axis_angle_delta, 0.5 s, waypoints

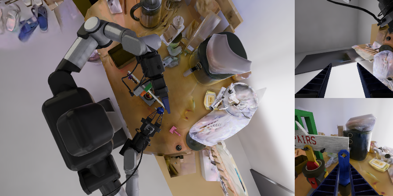R 349 -98 246, 85 52 -2, 52 -85 0, 24. L 360 -94 519, -16 -95 -27, 5 27 -96, 64. Camera 281 -58 1347, 3 5 -100, 90 -44 1

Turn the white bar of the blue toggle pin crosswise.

right position: -0.5 0.8 -0.1; rotation: 0.06 -1.00 0.00 0.8; gripper: 0.0
left position: 0.0 0.0 0.0; gripper: 6.4
